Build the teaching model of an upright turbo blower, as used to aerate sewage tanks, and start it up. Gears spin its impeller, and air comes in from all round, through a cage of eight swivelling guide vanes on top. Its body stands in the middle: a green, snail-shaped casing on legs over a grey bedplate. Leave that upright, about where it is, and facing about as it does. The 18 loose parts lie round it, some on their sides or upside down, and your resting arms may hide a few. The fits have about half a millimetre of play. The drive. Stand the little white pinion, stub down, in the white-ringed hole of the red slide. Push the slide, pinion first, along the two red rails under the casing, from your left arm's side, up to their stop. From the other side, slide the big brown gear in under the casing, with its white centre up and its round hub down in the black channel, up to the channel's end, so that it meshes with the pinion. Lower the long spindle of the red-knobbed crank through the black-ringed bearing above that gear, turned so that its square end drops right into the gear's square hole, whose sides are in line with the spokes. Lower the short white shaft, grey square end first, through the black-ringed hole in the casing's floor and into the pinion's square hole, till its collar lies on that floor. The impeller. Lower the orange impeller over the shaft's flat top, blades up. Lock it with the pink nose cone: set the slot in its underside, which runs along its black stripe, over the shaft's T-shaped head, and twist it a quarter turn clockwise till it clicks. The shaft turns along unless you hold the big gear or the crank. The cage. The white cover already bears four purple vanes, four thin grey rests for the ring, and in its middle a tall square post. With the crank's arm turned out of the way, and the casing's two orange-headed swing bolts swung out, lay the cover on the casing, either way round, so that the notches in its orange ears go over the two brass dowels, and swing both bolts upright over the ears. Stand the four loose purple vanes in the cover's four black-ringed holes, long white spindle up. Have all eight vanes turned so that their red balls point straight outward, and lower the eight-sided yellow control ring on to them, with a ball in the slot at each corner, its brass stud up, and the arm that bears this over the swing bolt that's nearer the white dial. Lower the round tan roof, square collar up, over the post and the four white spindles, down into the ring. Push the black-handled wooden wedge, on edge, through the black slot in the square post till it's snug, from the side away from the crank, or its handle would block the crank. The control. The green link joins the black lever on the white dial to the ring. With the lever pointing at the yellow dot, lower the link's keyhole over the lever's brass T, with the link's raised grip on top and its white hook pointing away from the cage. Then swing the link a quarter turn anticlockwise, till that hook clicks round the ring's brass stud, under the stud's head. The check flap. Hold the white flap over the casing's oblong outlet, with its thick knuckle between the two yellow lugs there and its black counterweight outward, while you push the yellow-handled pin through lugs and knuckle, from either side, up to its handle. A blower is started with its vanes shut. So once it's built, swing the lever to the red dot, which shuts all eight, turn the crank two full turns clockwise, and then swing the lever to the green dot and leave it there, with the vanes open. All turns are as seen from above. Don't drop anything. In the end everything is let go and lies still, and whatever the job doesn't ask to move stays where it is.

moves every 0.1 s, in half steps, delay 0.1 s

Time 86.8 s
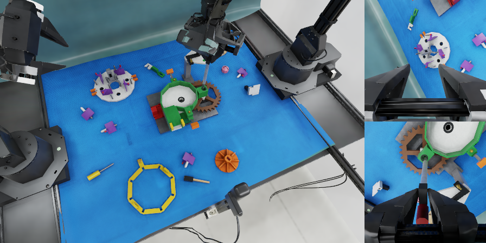C563 R522613357502600499412503547011 L438589334543581540483551415040

L499504504
hold
hold
hold
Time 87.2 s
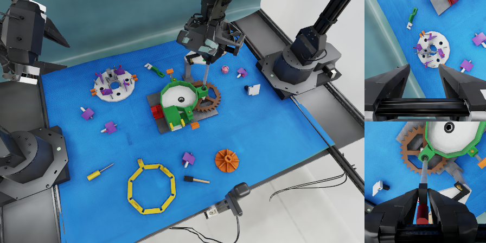C563 R522613357503600499412503547011 L438590334542582540483550415040

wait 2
R502502499500502500490
R502504499
R502508499
R501510498
R499512498
